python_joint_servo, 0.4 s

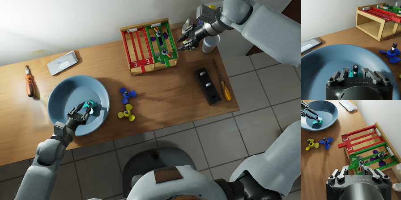R joints -119 -51 68 83 78 -22 -50, 563 -166 267, 15 48 -86, 95 -30 0, 36. L joints 108 -28 -41 -114 -49 17 11, 439 291 66, 71 -41 -57, -50 -86 0, 35. Camera 160 34 1109, 22 -4 -97, -19 -98 0
right.servo_j([-2.083, -0.898, 1.184, 1.444, 1.357, -0.375, -0.875])
right.gripper.move(0.036)
left.servo_j([1.887, -0.494, -0.722, -1.994, -0.856, 0.302, 0.185])
left.gripper.move(0.035)

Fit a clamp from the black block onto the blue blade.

right.servo_j([-2.088, -0.876, 1.168, 1.450, 1.316, -0.324, -0.901])
left.servo_j([1.936, -0.498, -0.776, -2.011, -0.858, 0.308, 0.196])
left.gripper.move(0.036)
